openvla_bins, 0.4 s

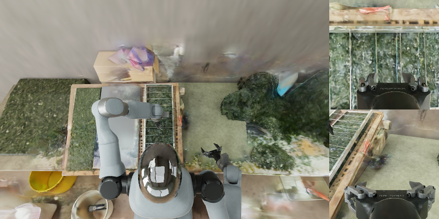R 316 265 1182, -25 -37 90, 95 -26 16, 102. L -41 115 1302, 8 34 94, 0 94 -34, 64. Camera 1305, 0 -54 -84

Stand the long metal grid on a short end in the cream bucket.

128 128 128 128 128 128 255 128 127 120 128 128 129 58
